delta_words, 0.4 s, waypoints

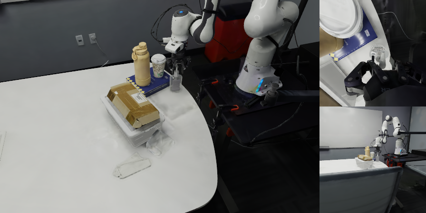R 103 797 1089, 1 100 1, 99 -1 13, 53. Camera 935, 0 70 71, 100 0 0

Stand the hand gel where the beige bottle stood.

R left 4 down 8 away 2 tipnear 1 cw 1 close 44
